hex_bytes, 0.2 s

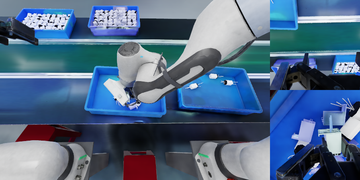R -20 612 278, -2 100 -3, -68 0 74, 30. L -351 269 305, -2 90 44, -100 -2 -2, 88. Camera 655, 2 89 46, 100 -2 0

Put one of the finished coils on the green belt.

7698786938068087FAFFA80080080080080080000B
